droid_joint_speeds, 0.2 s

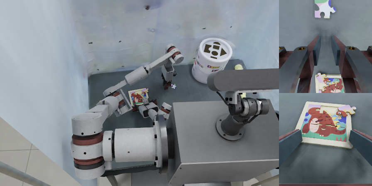R joints 120 -115 -148 -70 -20 73 48, 419 200 11, 70 22 -68, 29 -96 0, 78. L joints -130 -97 152 -79 -33 101 13, 510 52 35, 0 -3 -100, -98 -21 1, 21. Camera -206 237 1112, 53 -2 -85, -4 -100 0

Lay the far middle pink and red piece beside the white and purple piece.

[-0.02, 0.01, 0.01, -0.01, -0.02, -0.01, -0.01, 0.00, 0.05, 0.03, -0.04, -0.11, 0.03, 0.09, -0.24, 0.48]
